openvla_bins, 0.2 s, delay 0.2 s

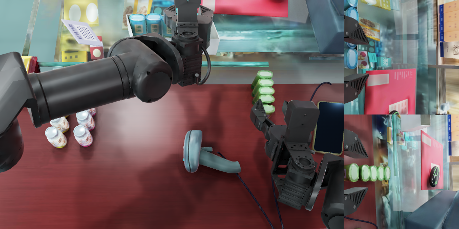R 239 -20 825, 2 -54 84, 100 5 1, 55. L 37 -249 831, -1 -54 84, 100 1 2, 55. Camera 868, 2 -37 -93

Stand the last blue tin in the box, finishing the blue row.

128 128 128 128 128 128 132 125 132 121 128 128 128 133
